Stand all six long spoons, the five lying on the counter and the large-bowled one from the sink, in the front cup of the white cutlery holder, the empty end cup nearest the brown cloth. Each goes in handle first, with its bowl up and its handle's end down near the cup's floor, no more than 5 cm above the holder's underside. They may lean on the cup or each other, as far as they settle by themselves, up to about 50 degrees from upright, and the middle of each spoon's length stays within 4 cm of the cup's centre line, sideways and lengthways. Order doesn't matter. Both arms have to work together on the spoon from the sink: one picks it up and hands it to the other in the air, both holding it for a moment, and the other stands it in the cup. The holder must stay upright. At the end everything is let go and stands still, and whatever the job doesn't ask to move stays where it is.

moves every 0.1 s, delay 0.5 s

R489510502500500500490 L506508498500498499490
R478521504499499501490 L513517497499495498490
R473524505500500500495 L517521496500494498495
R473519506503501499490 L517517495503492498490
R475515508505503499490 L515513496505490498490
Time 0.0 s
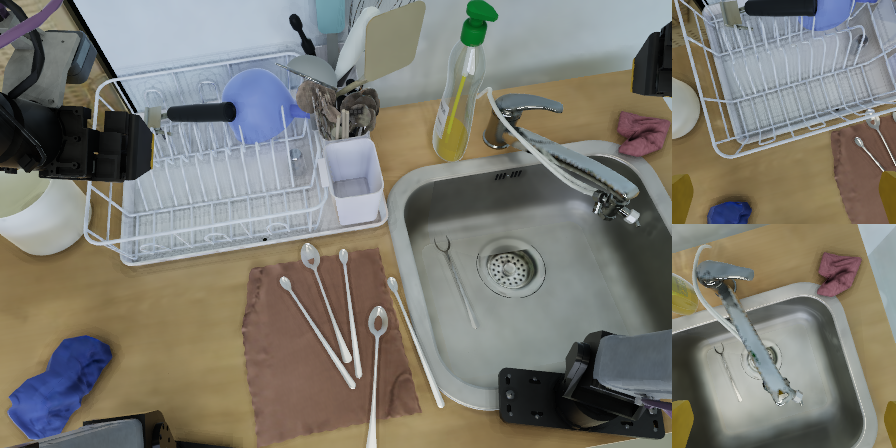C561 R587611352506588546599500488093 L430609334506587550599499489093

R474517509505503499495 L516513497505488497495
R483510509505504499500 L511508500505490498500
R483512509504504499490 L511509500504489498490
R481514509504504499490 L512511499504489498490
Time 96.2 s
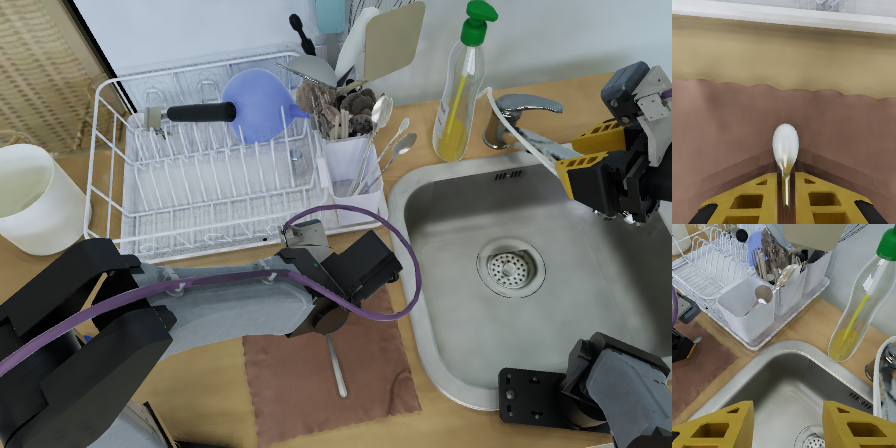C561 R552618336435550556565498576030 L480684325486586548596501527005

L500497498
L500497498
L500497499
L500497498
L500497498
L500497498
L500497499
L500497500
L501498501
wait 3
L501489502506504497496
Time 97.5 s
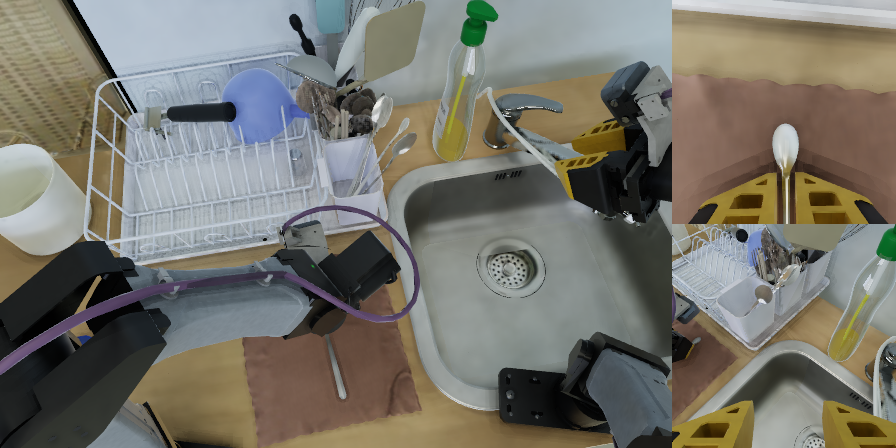C561 R552618336435550556565498576030 L481684325487587548596500527005

L503478503511509495496
L508466505516513493496
L516459511520516491496
L521455515522517491496
L521454516523517492496
L523451518524517492496
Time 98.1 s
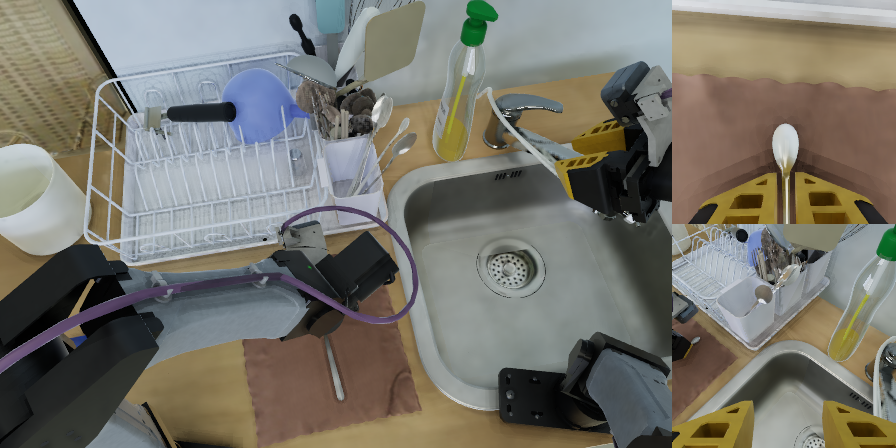C561 R552618336435550556565498576030 L480683324488587549597499525005

L524449518524517491496
L525447520524518491496
L526445520524518490496
L528444520523519490496
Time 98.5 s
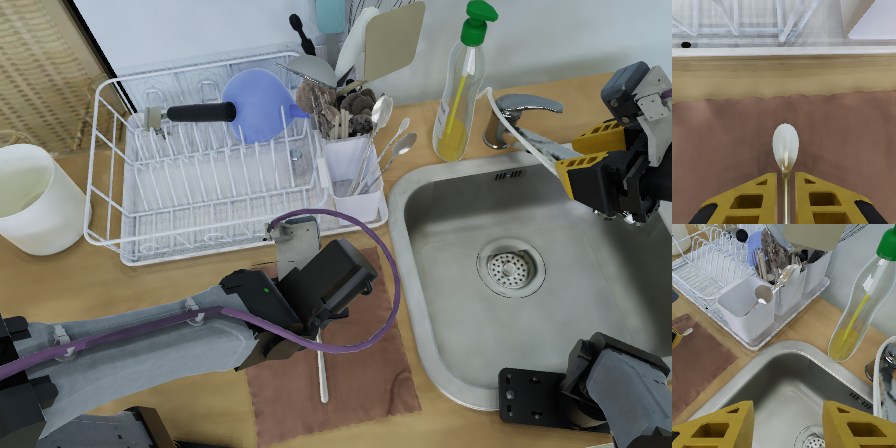C561 R552618336435550556565498576030 L481672324504579561599488508005

L528443521523519489496
L528441522523520489496
L529440521524521488496
L530437521525522488496
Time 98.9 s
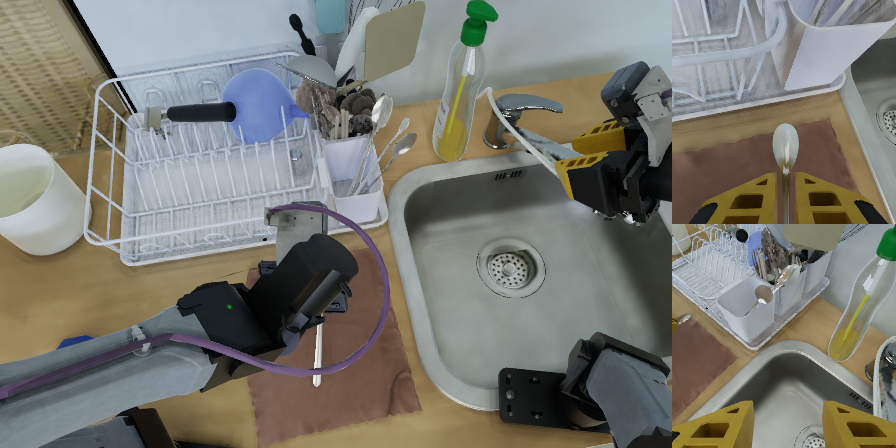C561 R552618336435550556565498576030 L486659327521565573598482488005

L531434521526523487496
L532431522526524486496
L533428523527524486496
L535427524528525486496
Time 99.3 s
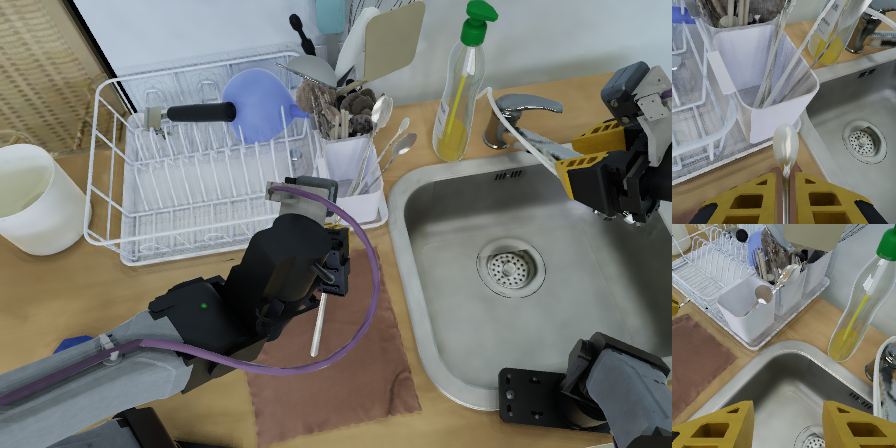C561 R552618336435550556565498576030 L491647332537551578593481468005

L536425524529525486496
L534425523530525486496
L533425521530526486496
L531427520530526487496
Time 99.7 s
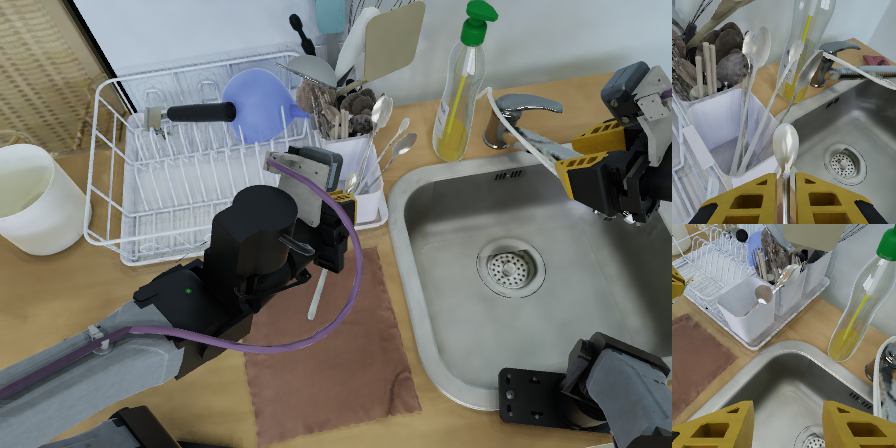C561 R552618336435550556565498576030 L495636339556534576583482447005

L529429519530526487496
L527431517531525488496
L525435515531525488496
L519447506525519490496
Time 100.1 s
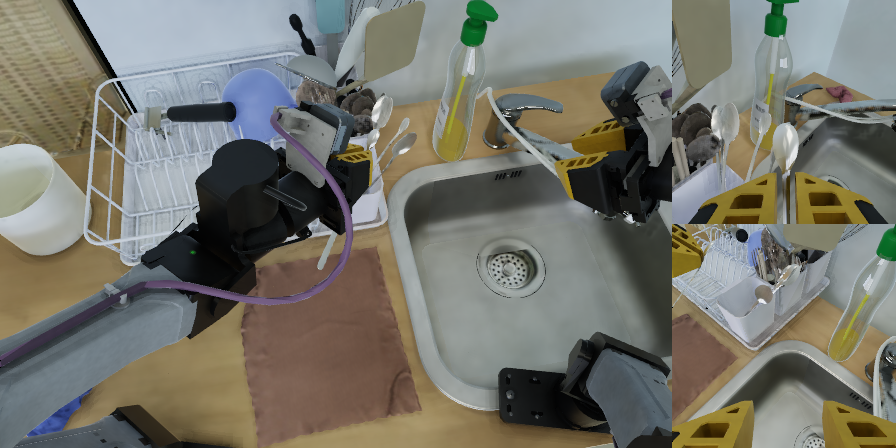C561 R552618336435550556565498576030 L502626347570520569571485432005

L512459499519513492496
L507470494514509494496
L505474497512506495496
L504477500511504496496
